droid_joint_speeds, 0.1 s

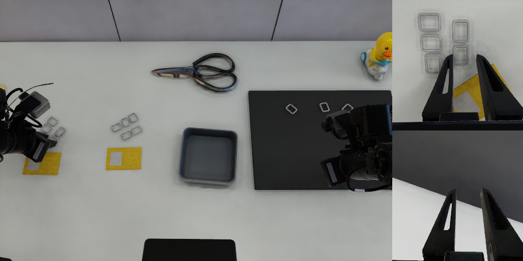R joints 5 93 -58 36 7 -15, 277 -288 72, 31 13 -94, 35 -94 -1, 27. L joints 11 106 -57 20 -22 40, 345 339 24, 39 -28 -88, -55 -83 2, 26. Camera -14 -11 855, 42 1 -91, 2 -100 0

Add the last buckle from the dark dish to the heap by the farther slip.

[0.00, 0.00, 0.00, 0.00, 0.00, 0.00, 0.73, 0.08, -0.66, -0.30, 1.06, 0.01, 0.09, 0.48]
